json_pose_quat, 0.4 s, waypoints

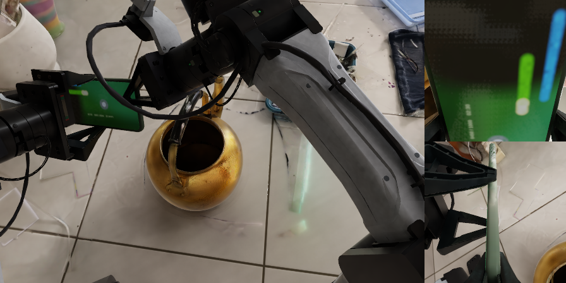R 280 128 322, 0 82 -57, 72 -40 -57, 7. L 285 201 294, 71 -42 -57, 64 3 77, 80. Camera 2 0 700, 47 3 -88, 1 -100 -3
{"right": {"position": [0.280, 0.128, 0.322], "rotation": [0.427, -0.816, -0.345, -0.180], "gripper": 0.007}, "left": {"position": [0.285, 0.201, 0.294], "rotation": [0.438, 0.679, 0.569, 0.155], "gripper": 0.080}}

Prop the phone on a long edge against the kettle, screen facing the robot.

{"right": {"position": [0.281, 0.131, 0.318], "rotation": [0.421, -0.820, -0.345, -0.178], "gripper": 0.000}, "left": {"position": [0.285, 0.200, 0.295], "rotation": [0.440, 0.677, 0.568, 0.155], "gripper": 0.070}}
